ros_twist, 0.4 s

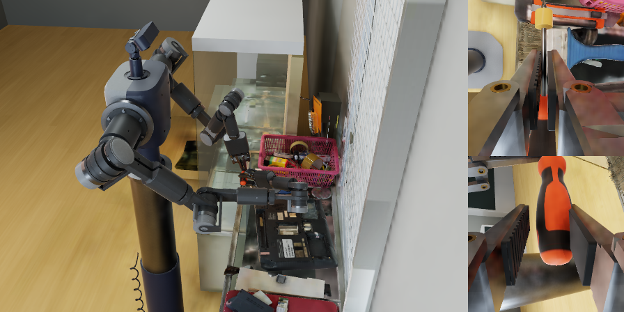R 377 28 150, -62 64 -45, 47 -14 -87, 28. L 371 113 140, 19 22 -96, 98 7 21, 5. Camera 493 -1498 1308, -8 82 -56, 99 10 0

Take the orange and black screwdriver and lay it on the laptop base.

right_twist: {linear: {x: 0.001, y: 0.000, z: -0.001}, angular: {x: 0.00, y: 0.00, z: 0.00}}
right_gripper: {position: 0.000}
left_twist: {linear: {x: 0.000, y: 0.000, z: 0.000}, angular: {x: 0.00, y: 0.00, z: 0.00}}
left_gripper: {position: 0.026}
